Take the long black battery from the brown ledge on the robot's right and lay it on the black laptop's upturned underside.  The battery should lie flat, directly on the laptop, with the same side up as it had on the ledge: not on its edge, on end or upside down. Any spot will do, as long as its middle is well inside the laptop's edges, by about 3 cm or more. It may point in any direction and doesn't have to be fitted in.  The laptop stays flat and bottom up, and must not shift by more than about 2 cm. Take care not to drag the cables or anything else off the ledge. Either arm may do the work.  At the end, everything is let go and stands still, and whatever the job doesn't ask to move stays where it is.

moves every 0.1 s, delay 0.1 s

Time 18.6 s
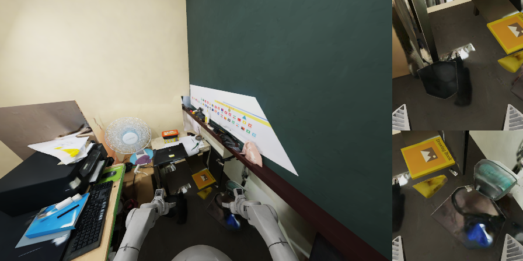C531 R562713350497586551600501505119e555610231 L445712351499584554600500503118e439610229 E500530

B521508497
B521507497
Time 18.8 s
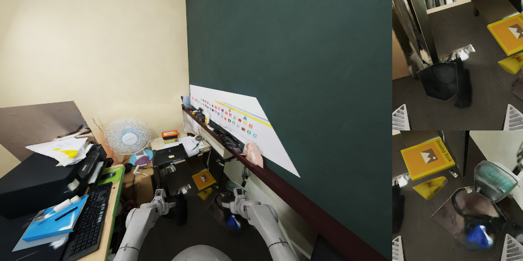C531 R562713350497586551600501505119e555610231 L445712351499584554600500503118e439610229 E500530

B521507497
B521507497
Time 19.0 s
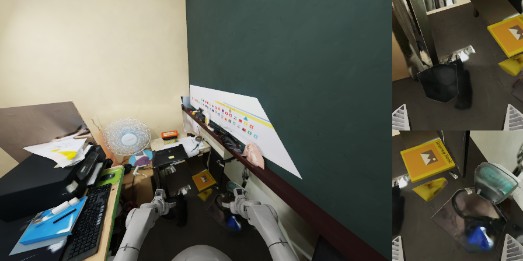C531 R562713350497586551600501505119e555610231 L445712351499584554600500503118e439610229 E500530

B521508497
B521508496
